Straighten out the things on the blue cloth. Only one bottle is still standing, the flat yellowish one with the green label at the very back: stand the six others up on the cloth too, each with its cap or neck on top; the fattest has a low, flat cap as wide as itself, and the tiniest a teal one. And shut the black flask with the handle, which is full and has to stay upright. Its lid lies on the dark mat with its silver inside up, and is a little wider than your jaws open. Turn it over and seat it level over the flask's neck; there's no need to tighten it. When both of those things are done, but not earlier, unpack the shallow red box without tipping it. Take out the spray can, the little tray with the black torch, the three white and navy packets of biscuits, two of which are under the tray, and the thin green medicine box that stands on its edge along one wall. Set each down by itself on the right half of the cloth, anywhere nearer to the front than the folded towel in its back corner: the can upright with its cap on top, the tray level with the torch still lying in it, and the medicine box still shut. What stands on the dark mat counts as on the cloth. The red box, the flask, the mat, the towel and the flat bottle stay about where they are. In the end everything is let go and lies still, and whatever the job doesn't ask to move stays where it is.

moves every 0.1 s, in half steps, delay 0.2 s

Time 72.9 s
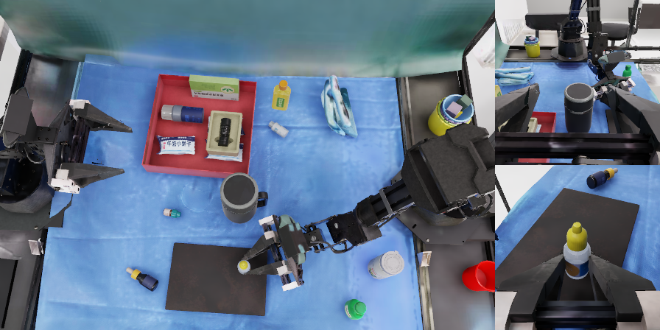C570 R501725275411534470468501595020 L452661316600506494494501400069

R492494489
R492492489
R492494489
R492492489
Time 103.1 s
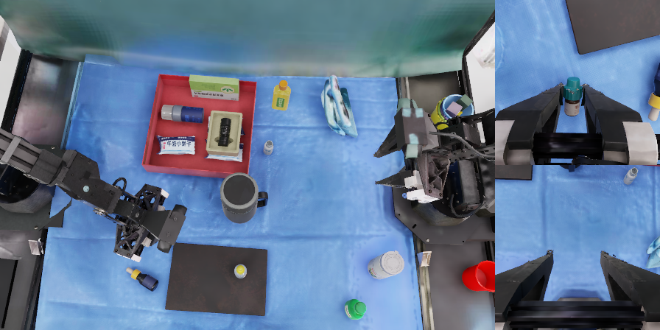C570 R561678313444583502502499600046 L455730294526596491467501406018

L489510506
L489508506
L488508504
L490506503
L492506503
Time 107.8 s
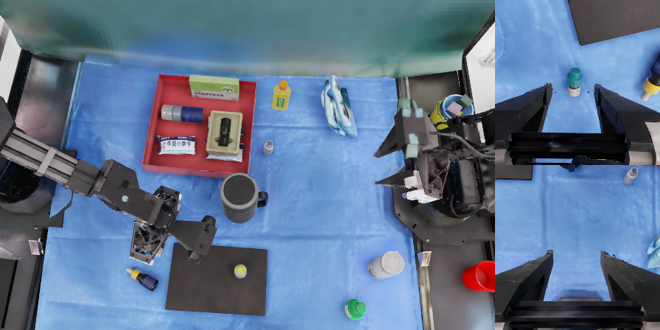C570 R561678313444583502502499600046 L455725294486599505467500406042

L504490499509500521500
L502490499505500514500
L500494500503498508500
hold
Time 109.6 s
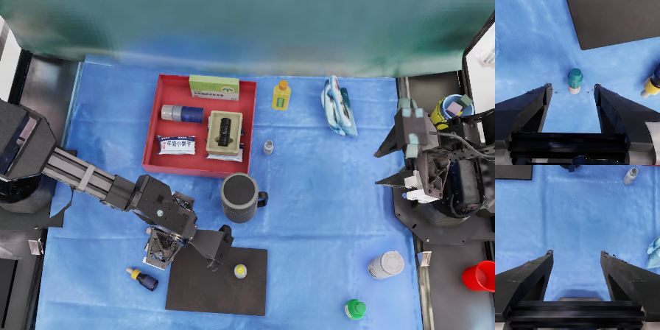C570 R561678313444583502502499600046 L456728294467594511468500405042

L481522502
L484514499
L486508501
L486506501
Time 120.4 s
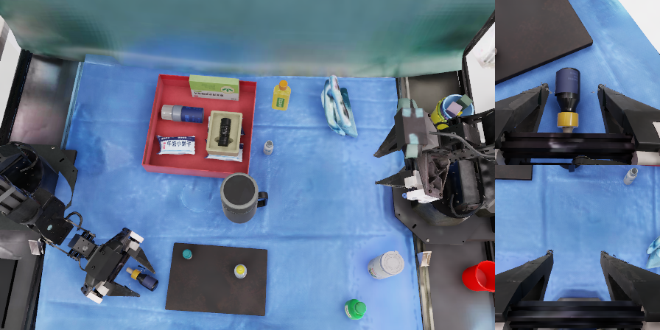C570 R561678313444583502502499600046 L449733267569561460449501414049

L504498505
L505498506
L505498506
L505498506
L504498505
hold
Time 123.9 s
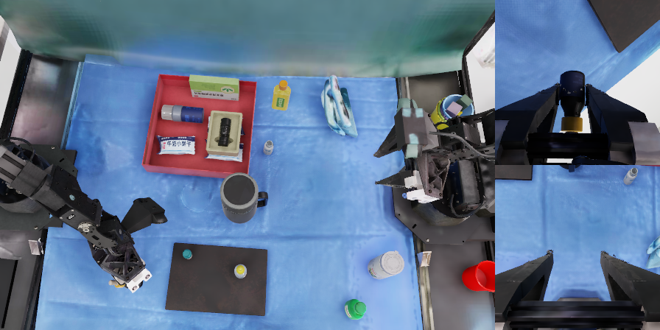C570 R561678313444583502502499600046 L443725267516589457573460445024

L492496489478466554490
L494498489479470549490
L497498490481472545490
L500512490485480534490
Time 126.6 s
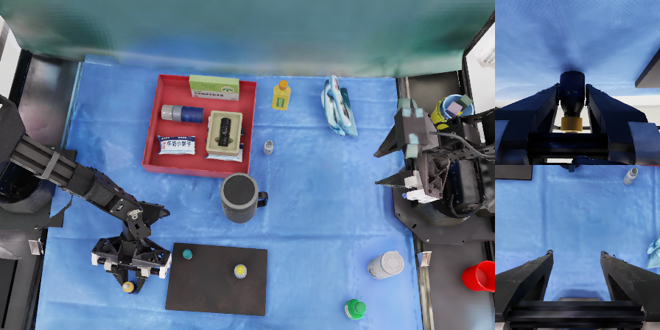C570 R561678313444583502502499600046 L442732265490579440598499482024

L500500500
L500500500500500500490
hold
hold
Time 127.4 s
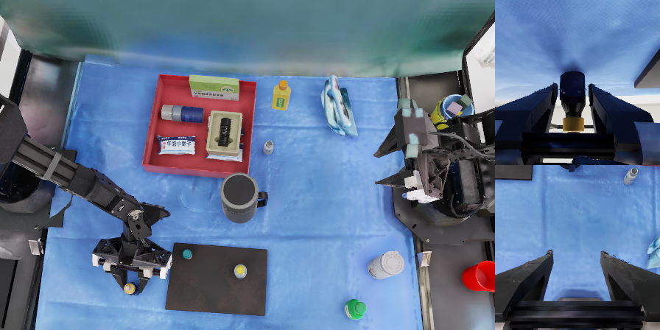C570 R561678313444583502502499600046 L442732264490579439598499482040

hold
hold
hold
hold
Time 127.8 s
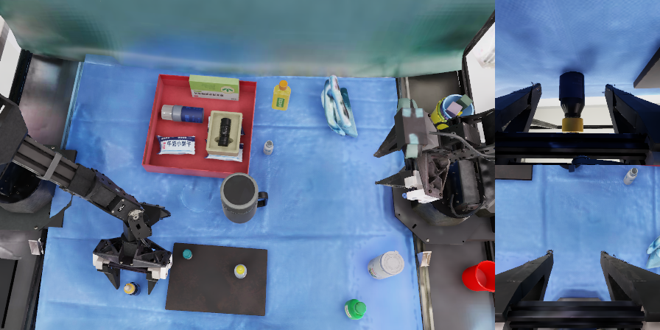C570 R561678313444583502502499600046 L442732264490579439598498482064

L502484516
L504466532500498500500
L518442569503482498500
L528426597504468495500
L533428620507452492500
L532438631507440492500
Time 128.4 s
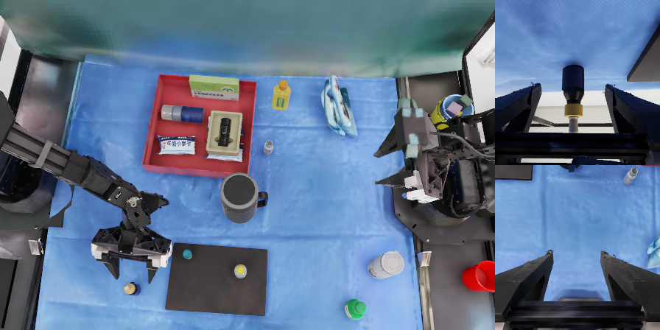C570 R561678313444583502502499600046 L444726272494579439599499488064

L526454633508434491500
L522464631508432494500
L519474631508430497500
L518480632506430498500
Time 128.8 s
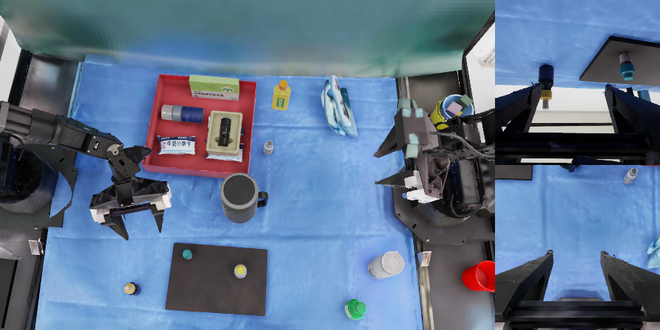C570 R561678313444583502502499600046 L449716294519581445597494524064

L517486638506430501500
L516492641505430504500
L518496647504430505500
L520498653502432506500
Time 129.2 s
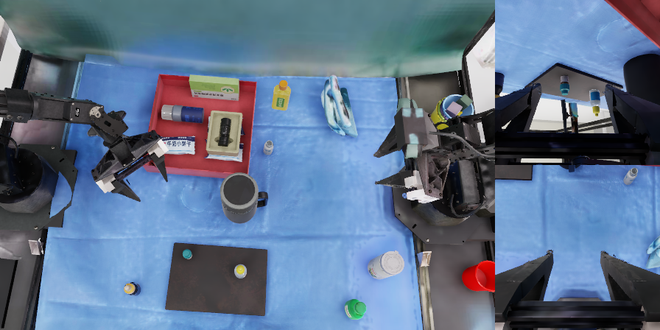C570 R561678313444583502502499600046 L453713317540583461578493563064

L524502660499432506500
L525506665499434506500
L520512655499440506500
L517516645499446506500
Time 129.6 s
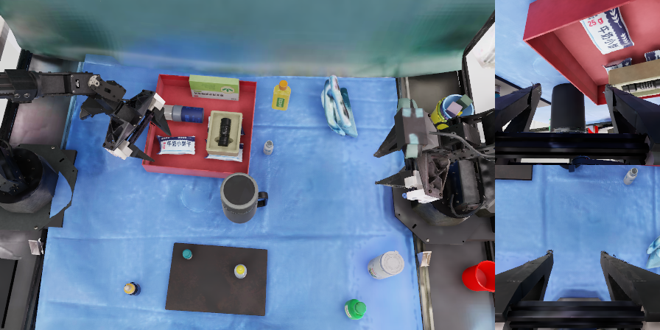C570 R561678313444583502502499600046 L455714343548585479545496589064

L514524615500460503500
L512528589501472502500
L513526553500484500500
L515518529502492499500
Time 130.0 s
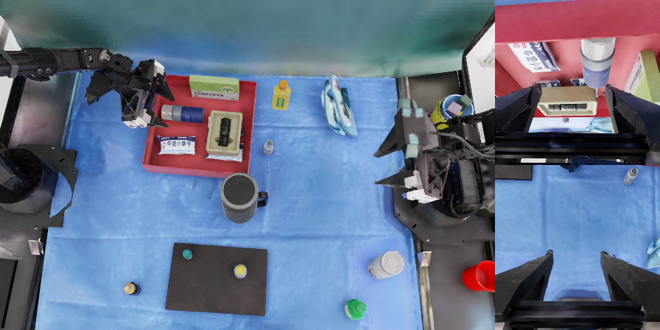C570 R561678313444583502502499600046 L457718364549587492517499599064

L512508516
L510498513
L508494511
L508492511
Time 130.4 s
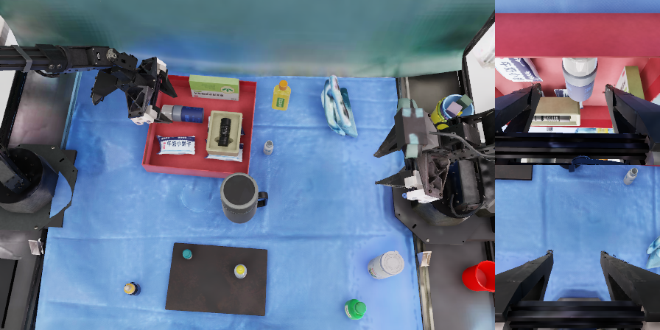C570 R561678313444583502502499600046 L458722368549587494512500599064

L508492511
L507492510
L506494508
L504498505
hold
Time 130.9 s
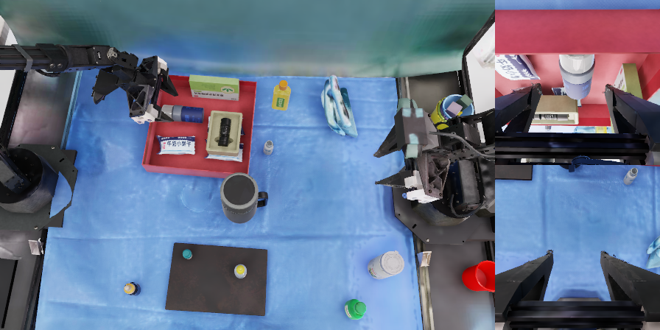C570 R561678313444583502502499600046 L459722369549587495512499599064

hold
hold
L506510501500496500500
L510520503
L517532500500496500500
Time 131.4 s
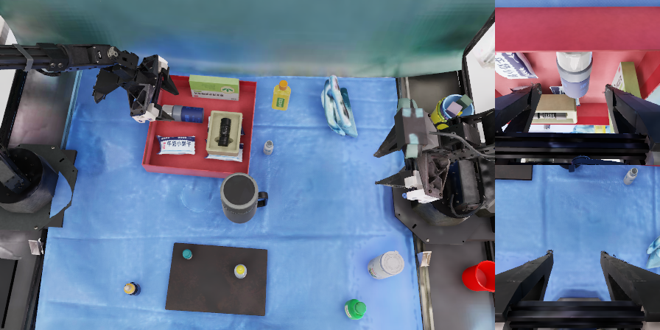C570 R561678313444583502502499600046 L459722370550587496511499599064

L522538496
L522534493
L521528494
L514520495
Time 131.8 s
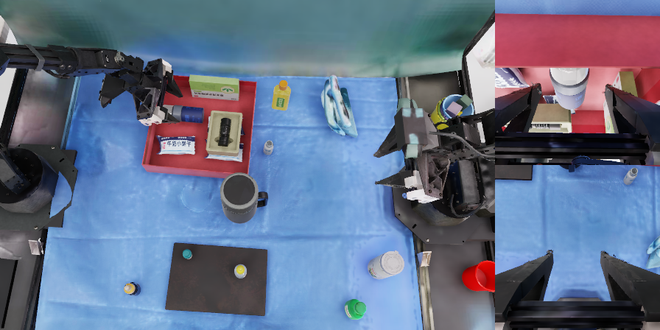C570 R561678313444583502502499600046 L462727370550587497509498600064

L511514494
L506508495
L504504495
L504502495
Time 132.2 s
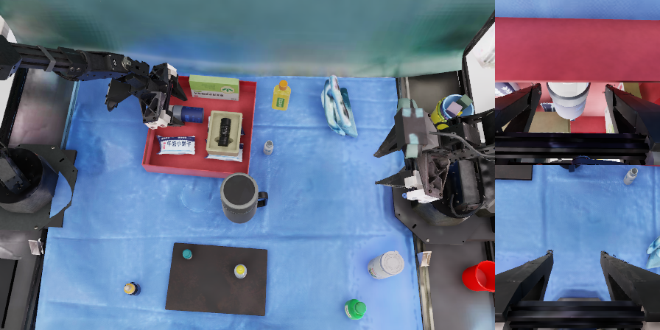C570 R561678313444583502502499600046 L464730370550587497508499600064

L504502495
L501502494
L502500493
L501500494
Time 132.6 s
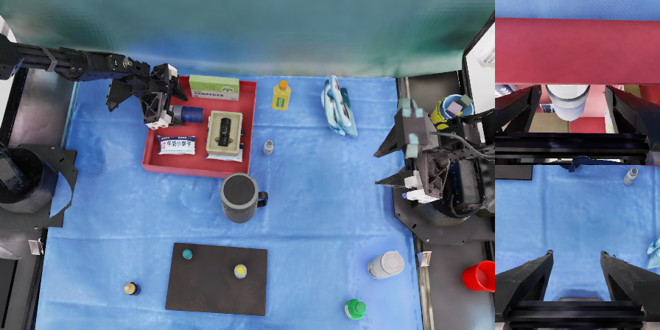C570 R561678313444583502502499600046 L464731370550587497508499600064

hold
hold
hold
hold
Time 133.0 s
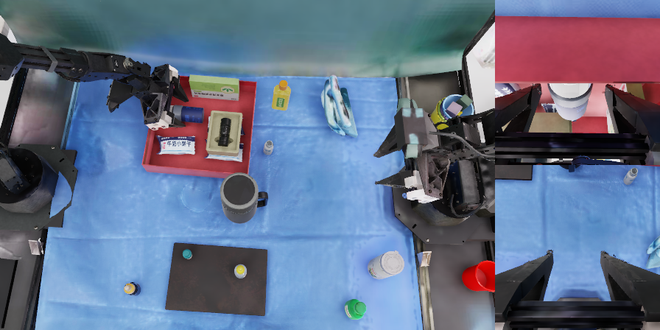C570 R561678313444583502502499600046 L464731370550587497509499600064

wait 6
L490484500
L481470502
L471452502
L462444506
L470460507
L482482506
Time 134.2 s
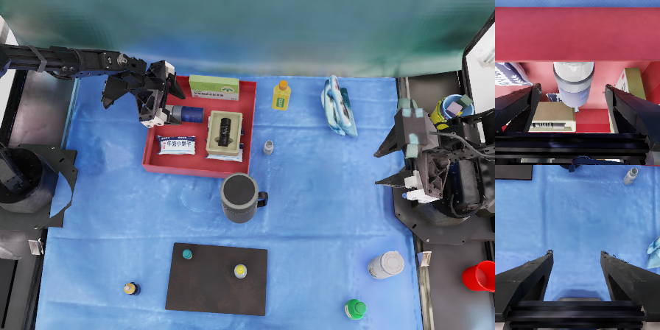C570 R561678313444583502502499600046 L462725369550587497510498599064

L490498503
L492502503
L494502505
L495500504
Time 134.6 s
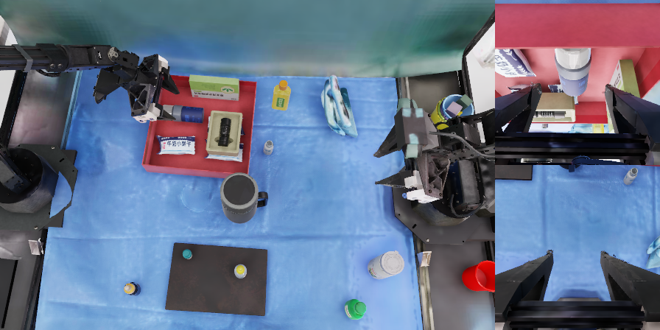C570 R561678313444583502502499600046 L460721370550587497510498599064

hold
hold
hold
hold
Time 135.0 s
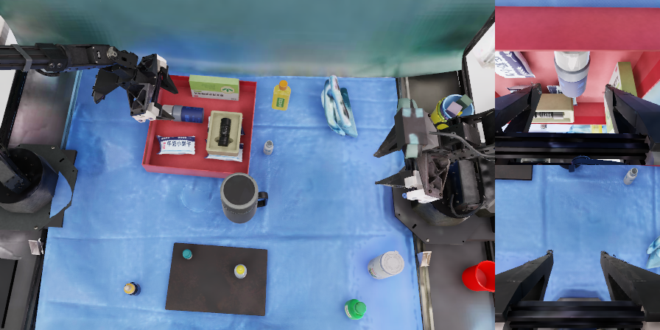C570 R561678313444583502502499600046 L459721370550587497509498600064

L503506500
L504512499
L509514498
L509520496
L511520494
L511520494
L514520492
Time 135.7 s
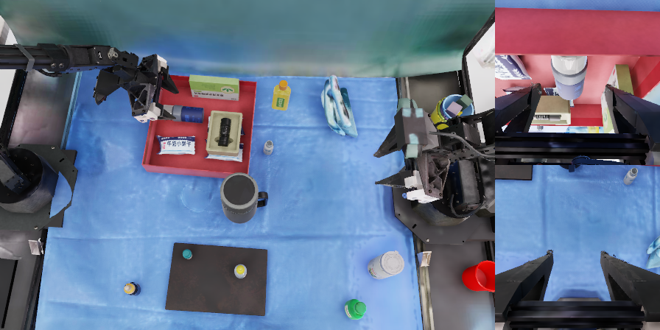C570 R561678313444583502502499600046 L459723371550586498507498600064

L514516492
L515516494
L515518494
L515516496
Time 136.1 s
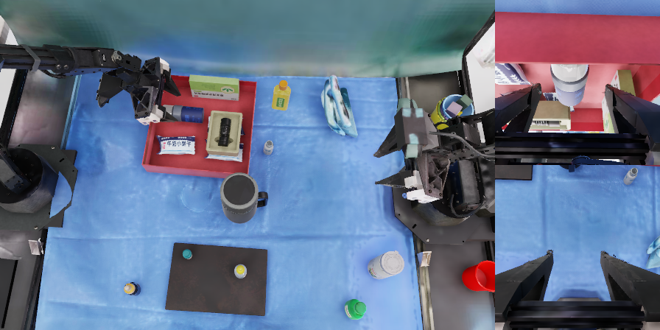C570 R561678313444583502502499600046 L460725370550587498507499600064

L516516495
L516516495
L518512497
L518514497
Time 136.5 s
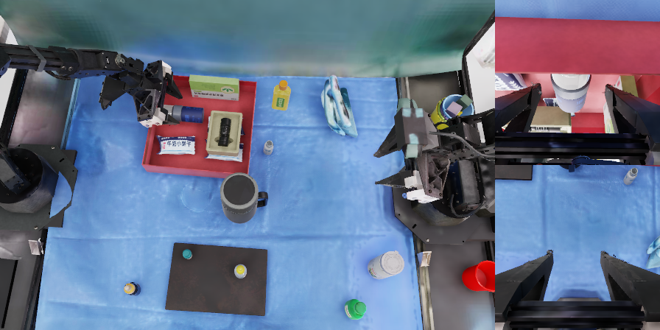C570 R561678313444583502502499600046 L461728370550587497507499600064

L520514500
L519512498
L516508498
L513504498
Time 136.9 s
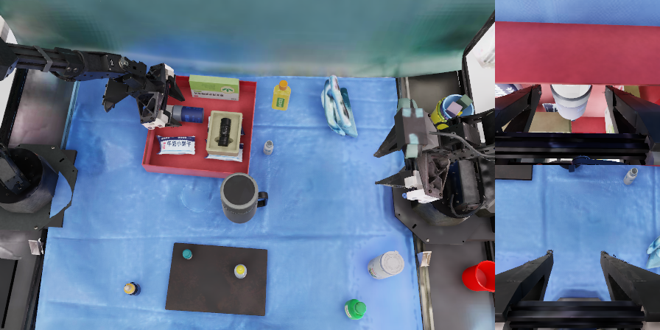C570 R561678313444583502502499600046 L462730370549587497507499600064

L513500498
L512500499
L512500499
L512500499
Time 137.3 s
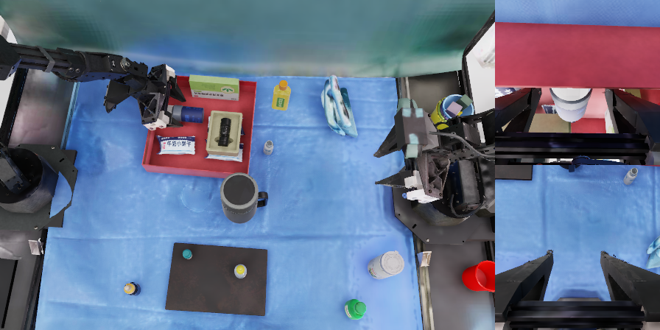C570 R561678313444583502502499600046 L463731370550587497507499600064

L508502497
L506500498
L504498499
hold
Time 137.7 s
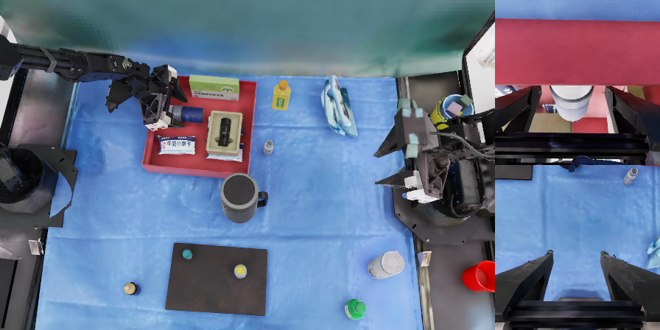C570 R561678313444583502502499600046 L464731369550587497509499600064

hold
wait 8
L490486500
L481470502
L472448503
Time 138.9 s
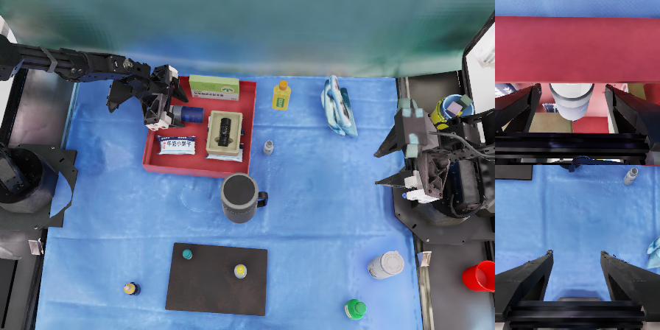C570 R561678313444583502502499600046 L464731369550587497509499600064

L459438506
L466458505
L478482501
L487498500
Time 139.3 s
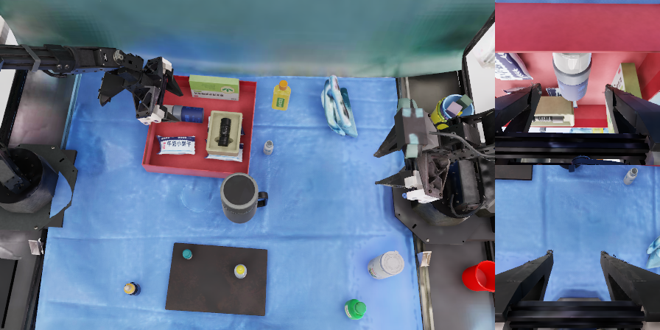C570 R561678313444583502502499600046 L461723370550586497509498600064

L492500499
L492500499
L492500499
L494500502
L494500502
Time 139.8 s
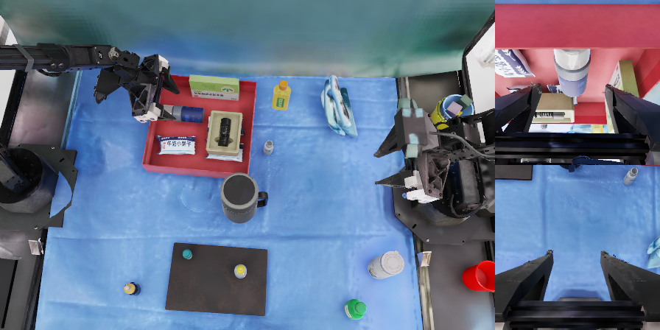C570 R561678313444583502502499600046 L460721370550587497510498600064

L497500502
hold
hold
hold
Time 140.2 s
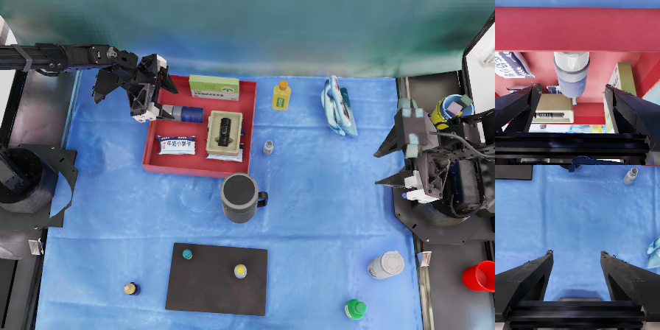C570 R561678313444583502502499600046 L459721370550587497509498600064

hold
L502506499
L504510499
L503510498
L505516496
L509520496
L509518496
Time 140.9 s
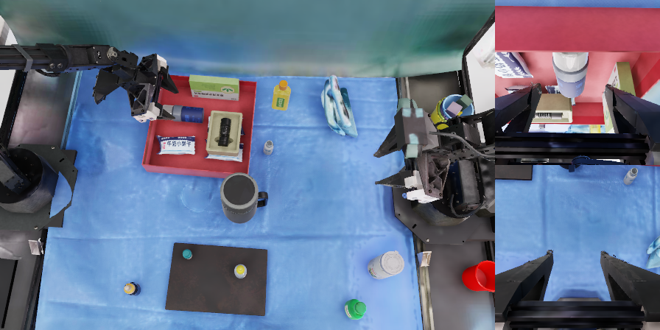C570 R561678313444583502502499600046 L459722370550586498508498600064

L510518493
L514518492
L514518492
L514518492
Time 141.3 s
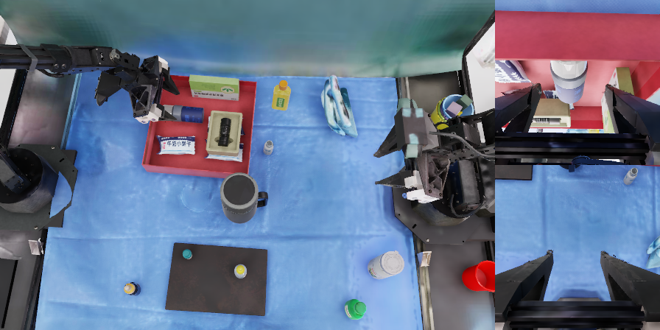C570 R561678313444583502502499600046 L460724371550587498508498600064

L514518495
L515514496
L515514496
L518514497
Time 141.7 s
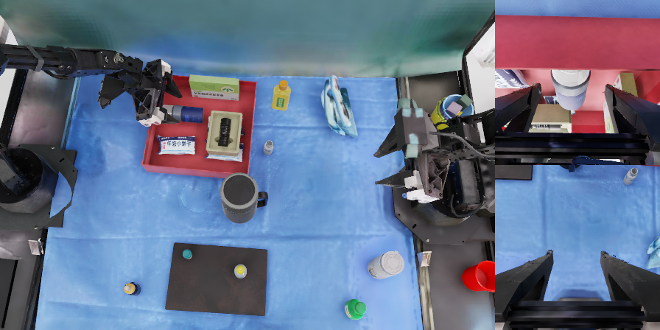C570 R561678313444583502502499600046 L461727370550587497508499600064

L517512500
L519512498
L519514498
L518512497
